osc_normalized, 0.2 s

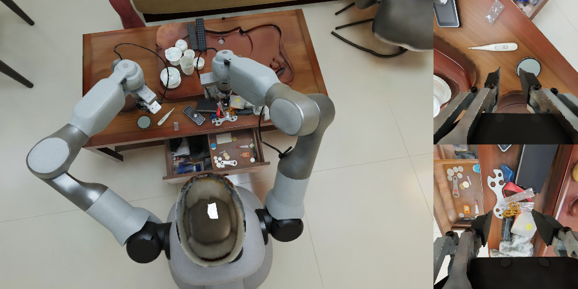R 511 -109 417, -1 0 -100, 100 2 -1, 58. L 530 219 409, 0 0 -100, -64 77 0, 28. Camera 71 -14 1398, 25 -4 -97, -14 -99 0

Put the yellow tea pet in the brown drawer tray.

[0.228, 0.108, 0.061, 0.002, 0.006, 0.018, -0.25, 0.000, 0.000, 0.000, 0.000, 0.000, 0.000, 0.40]
